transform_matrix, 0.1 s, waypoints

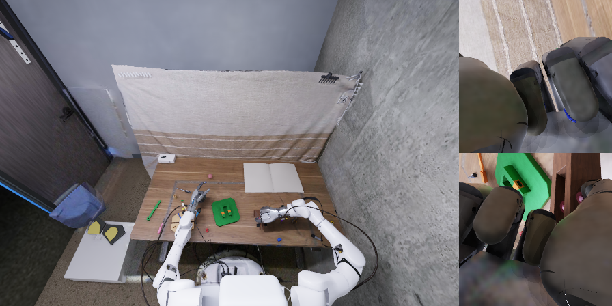R 465 -164 110, 31 21 -93, 4 -98 -20, 27, tips -13 -149 234, -11 -183 235, 4 -138 136, 28 -137 128, 36 -151 114. L 666 197 166, 39 -91 16, 83 27 -49, 95, tips -67 117 222, -70 226 219, -24 140 124, -1 144 121, 16 150 113. Camera -42 73 1317, 67 -2 -74, -2 -100 1
right matrix: 0.950 0.041 0.309 0.465 -0.025 -0.978 0.207 -0.164 0.310 -0.204 -0.928 0.110; gripper: 0.027; thumb: -0.013 -0.149 0.234; index: -0.011 -0.183 0.235; middle: 0.004 -0.138 0.136; ring: 0.028 -0.137 0.128; little: 0.036 -0.151 0.114
left matrix: -0.402 0.827 0.393 0.666 -0.327 0.271 -0.905 0.197 -0.855 -0.493 0.161 0.166; gripper: 0.095; thumb: -0.067 0.117 0.222; index: -0.070 0.226 0.219; middle: -0.024 0.140 0.124; ring: -0.001 0.144 0.121; little: 0.016 0.150 0.113

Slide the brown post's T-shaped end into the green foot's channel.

right matrix: 0.979 -0.176 0.106 0.474 -0.195 -0.960 0.202 -0.154 0.066 -0.218 -0.974 0.123; gripper: 0.000; index: -0.011 -0.182 0.235
